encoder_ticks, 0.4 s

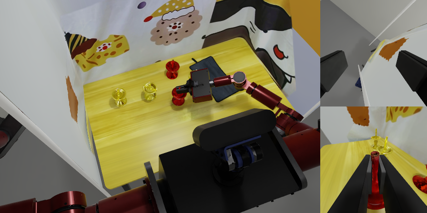R joints 134 -84 47 51 -81 46 -78, 484 -94 131, 29 89 -34, 95 -31 0, 7. L joints -76 12 33 -115 80 -93 108, 351 507 428, 58 1 -82, 49 -80 34, 78. Camera -89 196 1169, 44 -15 -88, -32 -95 0
3568,1093,2585,2628,1130,2569,1162,7,1179,2180,2425,737,2961,985,3278,78

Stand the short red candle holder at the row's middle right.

3557,1102,2593,2651,1118,2572,1172,0,1179,2180,2425,737,2961,985,3278,77
